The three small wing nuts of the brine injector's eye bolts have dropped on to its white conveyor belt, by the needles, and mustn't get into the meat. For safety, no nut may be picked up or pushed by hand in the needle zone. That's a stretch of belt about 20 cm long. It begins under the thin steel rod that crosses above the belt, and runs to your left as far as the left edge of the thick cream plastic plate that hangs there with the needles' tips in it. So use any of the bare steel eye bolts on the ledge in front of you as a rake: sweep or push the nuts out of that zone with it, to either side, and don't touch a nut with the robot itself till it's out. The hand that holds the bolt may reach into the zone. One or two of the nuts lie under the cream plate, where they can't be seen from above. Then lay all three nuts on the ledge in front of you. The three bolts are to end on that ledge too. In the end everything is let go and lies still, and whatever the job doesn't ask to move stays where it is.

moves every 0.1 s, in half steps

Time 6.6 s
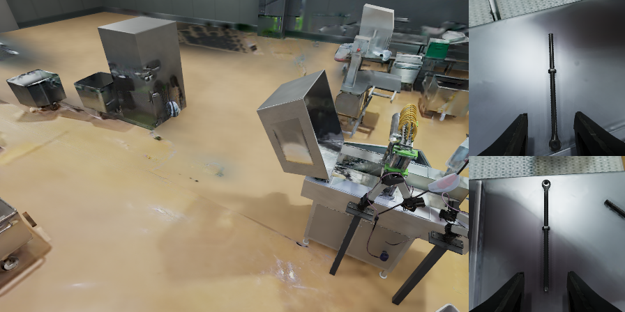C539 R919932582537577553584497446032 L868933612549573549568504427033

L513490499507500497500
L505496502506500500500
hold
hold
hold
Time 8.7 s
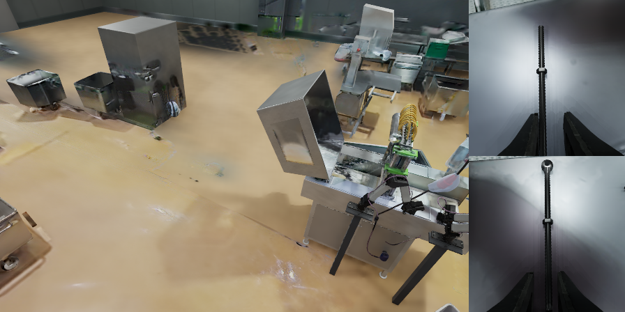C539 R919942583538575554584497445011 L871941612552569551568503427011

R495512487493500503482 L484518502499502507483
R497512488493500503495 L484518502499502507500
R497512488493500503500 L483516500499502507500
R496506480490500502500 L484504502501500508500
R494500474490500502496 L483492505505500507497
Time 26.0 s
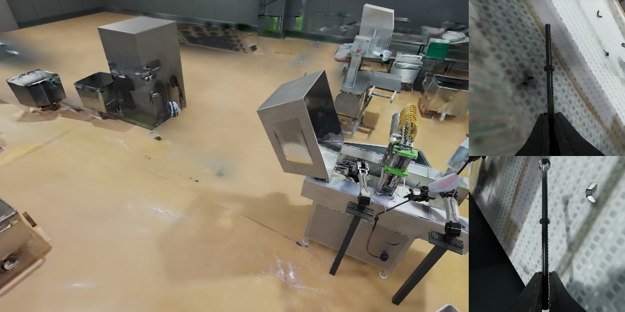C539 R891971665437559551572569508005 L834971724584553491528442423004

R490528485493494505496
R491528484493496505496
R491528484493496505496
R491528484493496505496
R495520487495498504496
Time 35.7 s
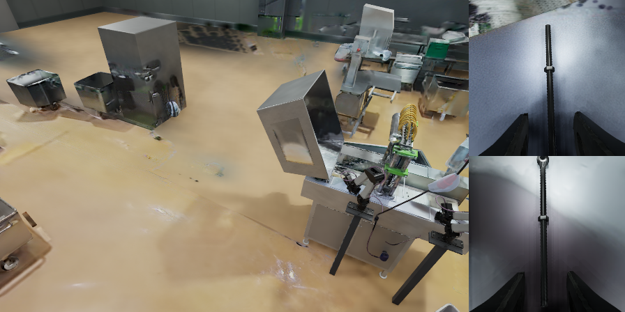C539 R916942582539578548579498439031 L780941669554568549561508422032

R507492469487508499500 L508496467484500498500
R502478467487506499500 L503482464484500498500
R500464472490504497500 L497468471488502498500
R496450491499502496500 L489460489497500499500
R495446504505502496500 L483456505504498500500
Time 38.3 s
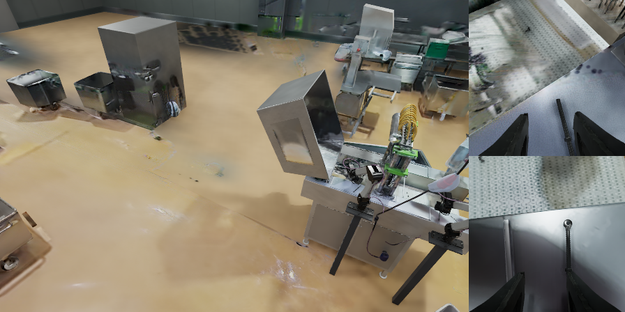C539 R918926599538579548582496442031 L791925684564568536544505411032

R511476683517472500500 L604508628497522499500
R513500680517470500500 L609534624500520500500
R511516677516470498500 L608550623501516502500
R508534669516470498500 L608574612503512501500
R507546667516470498500 L607588605503510503500
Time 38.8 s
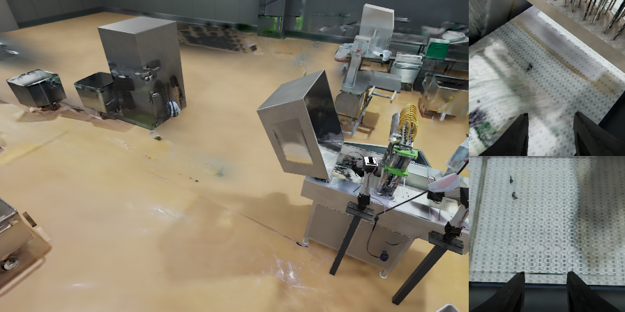C539 R921930633531577556589497454031 L814932707572566523528504404032

R507560661518470497500 L603608594506506504500
R507570655518468497500 L599620590506504504500
R501586642518468497500 L589632576506502504500
R499594636517468495500 L583640568506500504500
R494606623517468495500 L568632550506498504500
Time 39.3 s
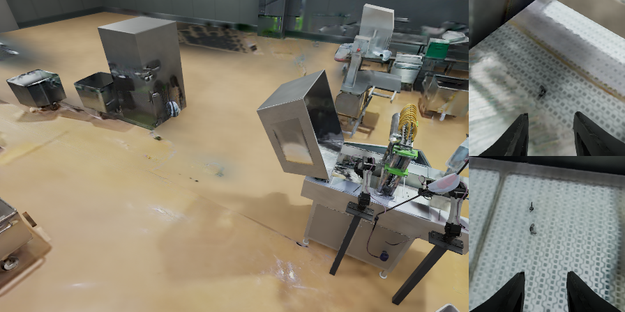C539 R923946660525573564594498466031 L832953720573566518521505402032

R489612612517470495500 L556624538504496505500
R488608589516472496500 L538598524504496505500
R485602571514476497500 L526578517502496506500
R486578546510480498500 L515552511502496506500
R487562531508484499500 L507534508502494506500
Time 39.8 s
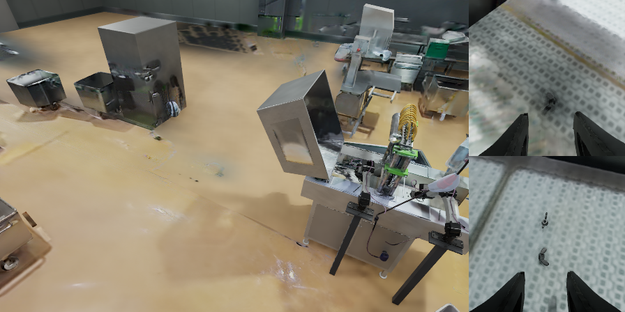C539 R923969677518568571598496479031 L840969725573566518519505402032

R488536518506488500500 L505528502502494506500
R489522511504490500500 L504528500501494504500
R491516504504492500500 L503528497500496504500
R491516499503492501500 L503530497500496504500
R492518497501492502500 L501530493498496505500
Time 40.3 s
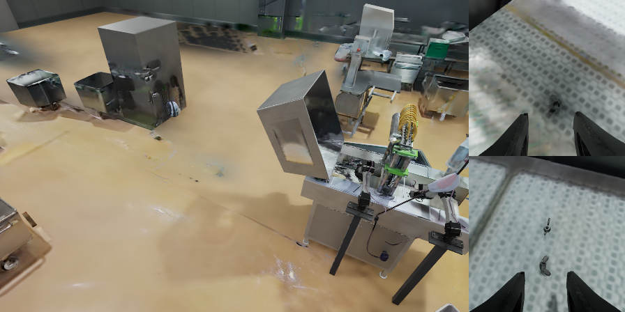C539 R923970679517567573598496480031 L840970725573566519520506402032

R491520495501492502500 L500524494
R491520495501494502500 L499512498
R493518494 L497502499
R496512495 L497500499
R499504496
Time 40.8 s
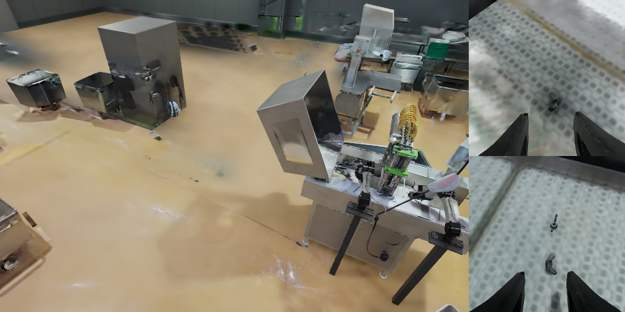C539 R921972679515566573599497483031 L841972725571567520522507403032

R499502496 L497502497
R500502496 L497502497
R500504494
R500502496
hold
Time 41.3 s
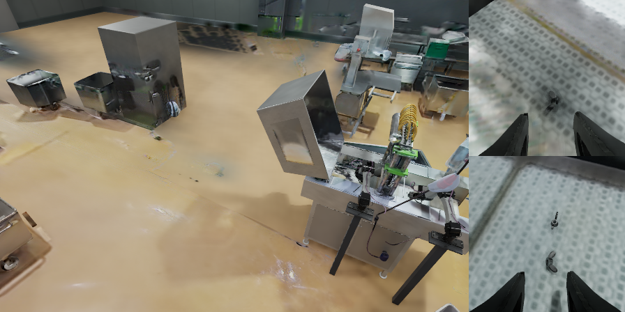C539 R921973679514566573599497484031 L840973725571567520522506403032

hold
hold
R501504508500490500500 L511506500498504501500
R502512516500482500500 L522514502498508501500
R506522526502480499500 L531524507498508501500
R513530532502484499500 L540528508500508500500
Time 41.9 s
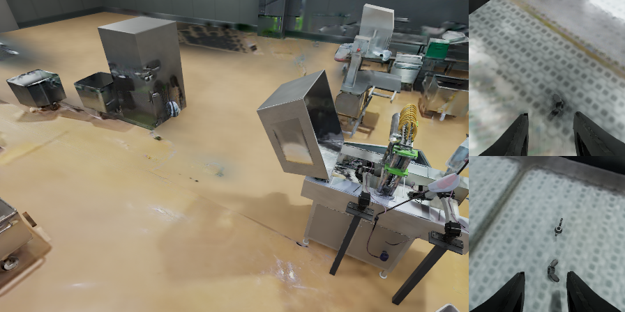C539 R921973681510565575599497489031 L842975726571568519521506402032

R512534523500492500500 L535528501502508499500
R506534515 L528528500
R501530508 L517524500
R500528504 L513520506
R501528502 L511518506
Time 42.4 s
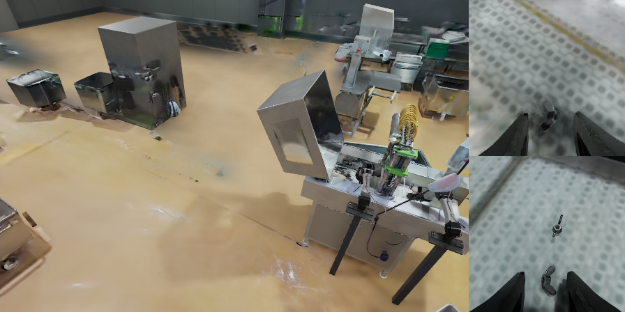C539 R923980684508565575600497492031 L845982725571568516518504402032

R501528502 L513518506
R500518506 L509518501
R501516502 L507518497
R499516498 L505518496
R500516496 L505518496
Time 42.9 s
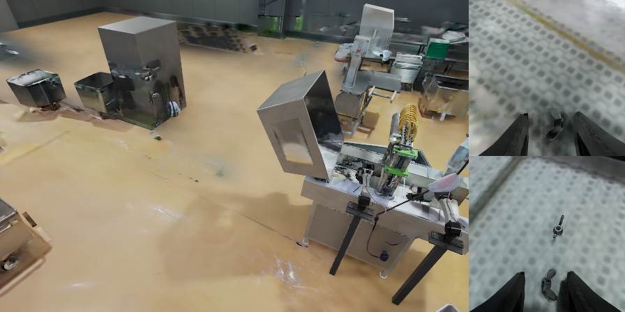C539 R923981685508564576600497492031 L846981726573566518518507402032

R500516496496500500485 L505518496497500503485
R500516496496500500485 L502518495497500503485
R500514496496500500482 L500516496498500505482
R501512493494500500489 L495514493496498506489
R501512491494500500500 L494514496496498506500
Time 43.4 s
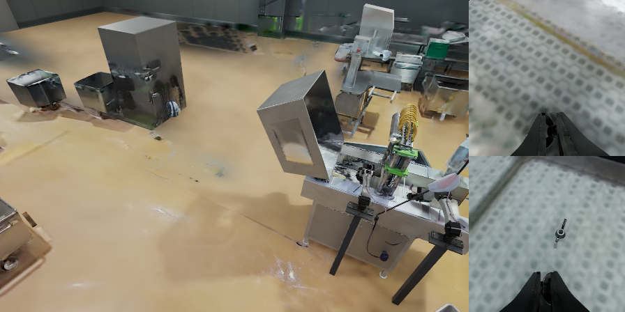C539 R922981685507563577600497493007 L848981726574565518517507402007

R501512491494500500500 L493514494496498506500
R503500490494502500500 L491500493495498504500
R503486490494502500500 L488488492493500505500
R501466482 L479468491493500505500
R501448471 L468450489495500504500
R501440461 L456440492
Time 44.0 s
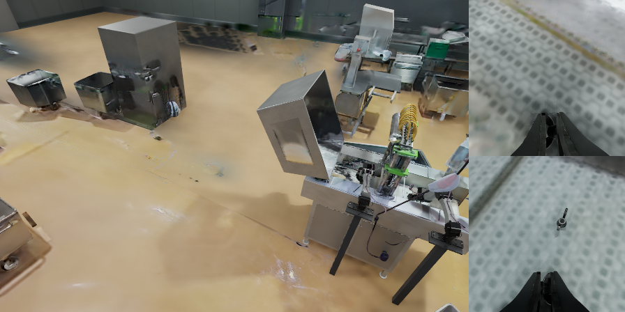C539 R921981682507566575600497493007 L846981724572568515516505401007

R504430466 L456432498
R508430488 L467432513
R510430509509502496500 L483432522509500494500
R512430523514502497500 L499432524510500494500
R510430526514500497500 L505432524512502493500
